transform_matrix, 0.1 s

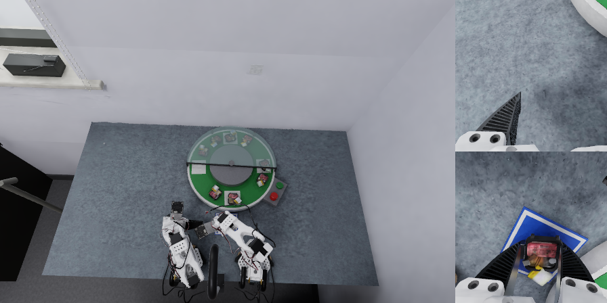R 108 1 22, 4 0 -100, 89 45 4, 36. L 126 173 40, 56 28 -78, 9 -96 -28, 113. Camera -82 -7 974, 46 0 -89, 4 -100 2
right matrix: -0.453 0.890 0.043 0.108 0.891 0.454 0.003 0.001 -0.017 0.040 -0.999 0.022; gripper: 0.036
left matrix: 0.821 0.088 0.564 0.126 -0.087 -0.957 0.276 0.173 0.564 -0.275 -0.779 0.040; gripper: 0.113

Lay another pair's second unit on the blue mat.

right matrix: -0.450 0.892 0.030 0.101 0.893 0.451 -0.012 -0.002 -0.024 0.022 -0.999 0.018; gripper: 0.050
